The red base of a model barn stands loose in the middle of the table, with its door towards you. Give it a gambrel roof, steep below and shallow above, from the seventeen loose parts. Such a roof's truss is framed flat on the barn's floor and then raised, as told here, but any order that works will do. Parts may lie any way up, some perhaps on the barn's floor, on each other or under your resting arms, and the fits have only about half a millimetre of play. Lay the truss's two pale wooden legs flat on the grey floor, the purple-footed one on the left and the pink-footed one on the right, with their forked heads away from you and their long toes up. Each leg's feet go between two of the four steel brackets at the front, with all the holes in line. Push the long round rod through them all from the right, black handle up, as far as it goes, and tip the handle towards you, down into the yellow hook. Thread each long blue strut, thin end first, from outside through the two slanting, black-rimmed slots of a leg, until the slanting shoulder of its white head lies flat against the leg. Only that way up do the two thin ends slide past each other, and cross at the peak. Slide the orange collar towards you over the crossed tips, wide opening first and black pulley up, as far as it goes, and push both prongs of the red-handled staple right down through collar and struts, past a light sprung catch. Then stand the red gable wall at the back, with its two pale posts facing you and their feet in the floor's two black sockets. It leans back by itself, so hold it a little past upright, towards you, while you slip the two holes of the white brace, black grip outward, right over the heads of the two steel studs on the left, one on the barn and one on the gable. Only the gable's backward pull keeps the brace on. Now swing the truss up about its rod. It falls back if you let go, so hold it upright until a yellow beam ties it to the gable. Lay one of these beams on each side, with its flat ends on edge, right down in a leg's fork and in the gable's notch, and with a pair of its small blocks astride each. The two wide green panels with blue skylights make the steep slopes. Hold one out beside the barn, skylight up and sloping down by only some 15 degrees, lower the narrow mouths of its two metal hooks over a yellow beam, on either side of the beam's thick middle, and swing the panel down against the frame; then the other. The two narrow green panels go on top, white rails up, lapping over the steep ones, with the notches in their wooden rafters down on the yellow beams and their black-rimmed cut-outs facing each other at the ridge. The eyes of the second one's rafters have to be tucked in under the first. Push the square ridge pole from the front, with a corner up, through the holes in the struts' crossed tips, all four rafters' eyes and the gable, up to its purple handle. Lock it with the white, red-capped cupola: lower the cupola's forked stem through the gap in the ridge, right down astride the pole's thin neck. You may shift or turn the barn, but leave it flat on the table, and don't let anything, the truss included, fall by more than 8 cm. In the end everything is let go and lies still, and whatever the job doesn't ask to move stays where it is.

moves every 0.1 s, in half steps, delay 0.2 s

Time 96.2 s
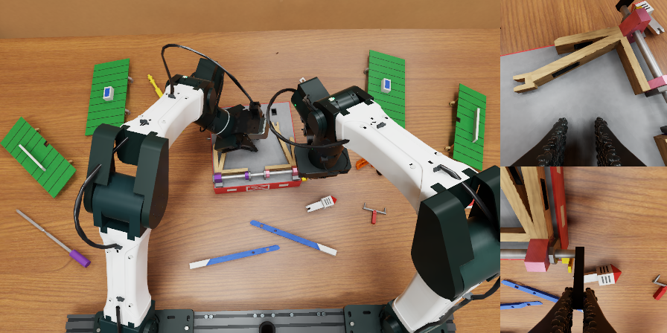C569 R533676309499600492600501510008 L503685333569571488484500401023

R475498500501500503494 L477582469485502518500
R475496500501498504494 L477582469485502518500
R475496498 L477582469485500518500
R477496498 L476582471485500518500
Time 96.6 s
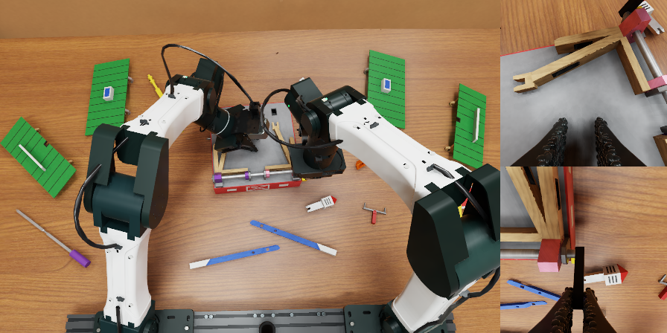C569 R532676309499600492600501510008 L503685333569571488484500401023

R477496498 L477582469483500517500
R477496498 L477582469485500518500
R477496498 L477582469485500518500
R477496498 L477582469485500518500
R482498498 L477582469485500518500
R489498500 L477582469485500518500
R489498500 L477582469485502518500
R490498499 L477582469485502518500
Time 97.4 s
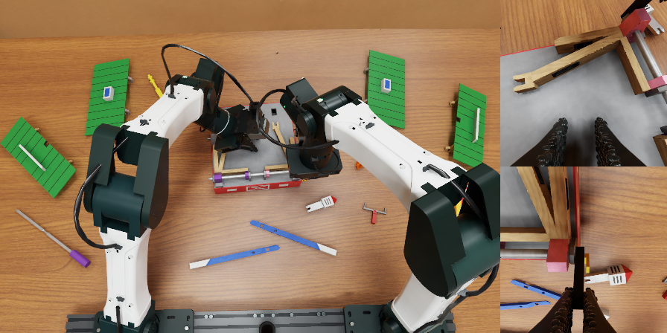C569 R530676309499600492600501510008 L503685333569571488484500401023

R494498498508500503494 L477582469485500518500
R498500495516500502494 L476582471485500518500
R498504493525500502494 L477582469485500518500
R499506491529500502494 L477582469485500518500
R501506492529500502494 L477582469483500517500
R500506494529500502494 L477582469485500518500
R500506494529500502494 L477582469485502518500
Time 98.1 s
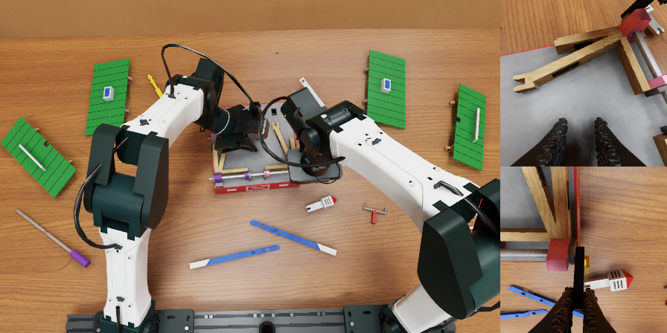C569 R530677308498600506599501510008 L503685333569571488484500401023

R500506494529500502494 L477582469485500518500
R500506494529500502494 L476582471485500518500
R502506494531500502494 L477582469483500517500
R501508496531500502494 L477582469485500518500
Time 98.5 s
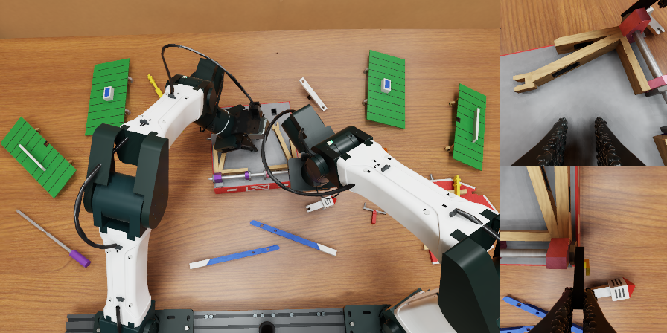C569 R530678308497598521599501510008 L503685333569571488484500401023

R501508496529500502494 L477582469485500518500
R501506496529500502494 L477582469485500518500
R501508496529500502494 L477582469485500518500
R501508496531500502494 L477582469485502518500
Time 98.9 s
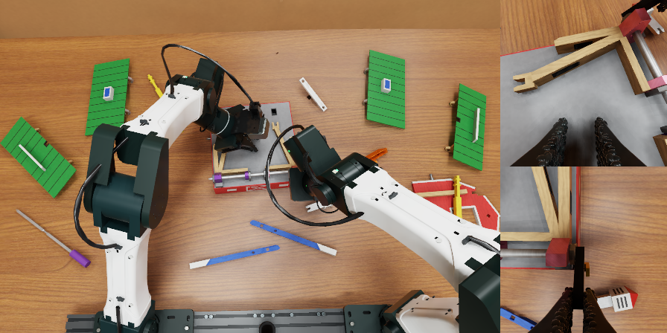C569 R530679307495593536599501510008 L503685333569571488484500401023

R503508499529500502494 L477582469485502518500
R503508499529500502494 L477582469485500518500
R503508499529500502494 L477582469485500518500
R503508499529500502494 L477582469483500517500
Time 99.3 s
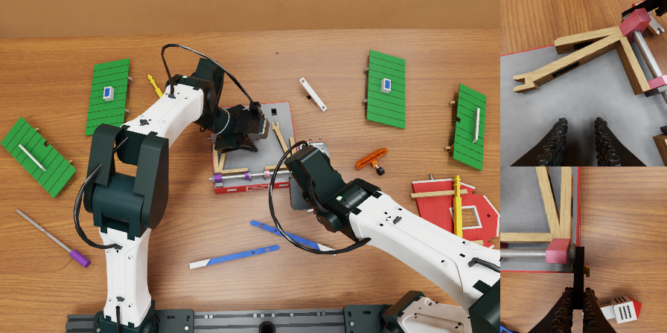C569 R530681307494586551599501510008 L503685333569571488484500401023

R503508499529500502494 L477582469485500518500
R503508499527500501494 L477582469485500518500
R503508499527500501494 L477582469485500518500
R503508499527500501494 L477582469485502518500
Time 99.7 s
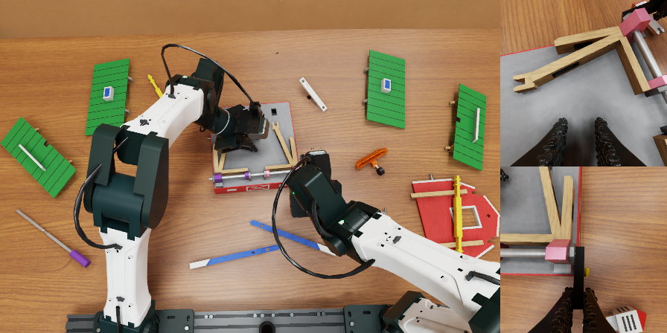C569 R530682307493575566599500510008 L503685333569571488484500401023

R503508499525500500494 L477582469485502518500
R501508498523500500494 L477582469485500518500
R500508500523498500494 L477582469485500518500
R496506501520498503494 L477582469483500517500
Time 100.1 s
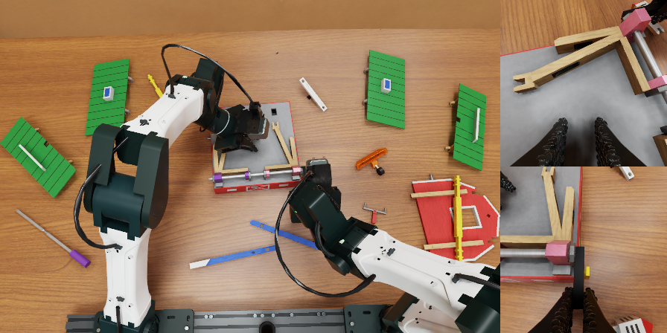C569 R530683307492566575599500510008 L503685333569571488484500401023

R494504500518496504494 L477582469485500518500
R494500500509496503494 L477582469485500518500
R494500500505496504494 L477582469485500518500
R492498499 L477582469485502518500
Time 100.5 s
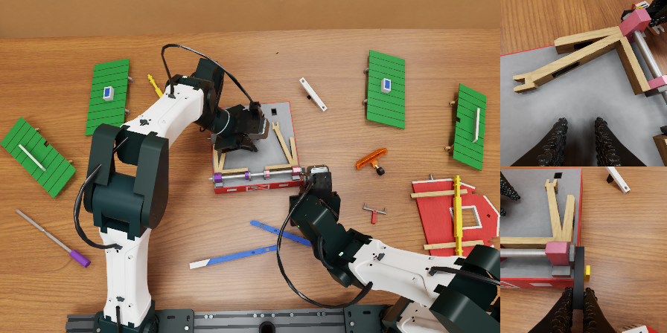C569 R530684307492557581599500510008 L503685333569571488484500401023

R492498499 L477582469485502518500
R492498499 L477582469485500518500
R492498499 L477582469485500518500
R492498499 L477582469483500517500
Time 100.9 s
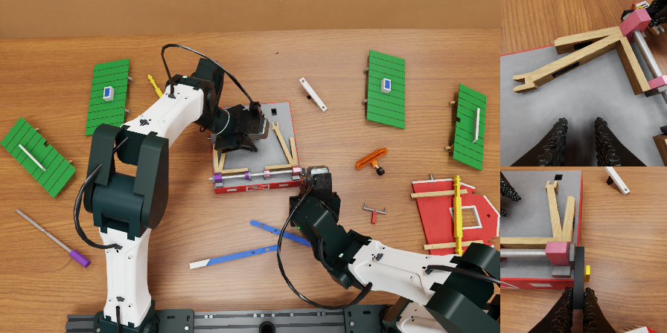C569 R530684307491557582599500510007 L503685333569571488484500401023

R492498499 L477582469483500517500
R497500501500498500494 L477582469485500518500
R503502503500500500494 L477582469485500518500
L477582469485500518500
L477582469485502518500
R503500503500500500514 L477582469485502518500
R501500503500500500507 L476582471485500518500
R503500503 L476582471485500518500
R511498504503506499500 L477582469485500518500
R509498503 L477582469485500518500
R509498503 L477582469483500517500
